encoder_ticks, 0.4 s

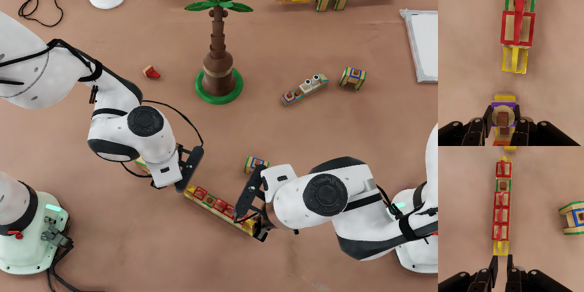R joints 58 -7 38 -158 -13 164 47, -31 -89 133, 13 23 -96, 89 -46 1, 17. L joints -33 10 -36 -156 27 163 21, 108 148 45, 0 -1 -100, -90 43 -1, 31. Camera -236 -6 1048, 40 2 -92, 0 -100 -2
2708,1966,2484,249,1904,3915,2577,17,1670,2160,1641,272,2359,3903,2289,31

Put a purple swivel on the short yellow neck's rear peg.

2708,1966,2484,249,1904,3915,2577,17,1662,2170,1652,279,2376,3901,2275,0
